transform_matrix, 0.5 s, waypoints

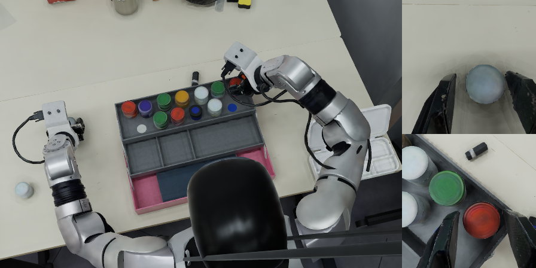R 384 -106 108, 40 40 -82, 70 -71 -1, 41. L 402 309 28, 76 1 -66, 2 -100 1, 48. Camera -66 72 950, 37 -8 -92, -20 -98 0
right matrix: 0.590 0.699 0.404 0.384 0.572 -0.715 0.401 -0.106 0.569 -0.006 -0.822 0.108; gripper: 0.041
left matrix: 0.655 0.020 0.755 0.402 0.023 -1.000 0.006 0.309 0.755 0.014 -0.656 0.028; gripper: 0.048

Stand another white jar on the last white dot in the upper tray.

right matrix: 0.587 0.705 0.397 0.383 0.580 -0.709 0.401 -0.106 0.565 -0.005 -0.825 0.106
left matrix: 0.656 0.013 0.755 0.403 0.015 -1.000 0.004 0.307 0.755 0.009 -0.656 0.027; gripper: 0.047
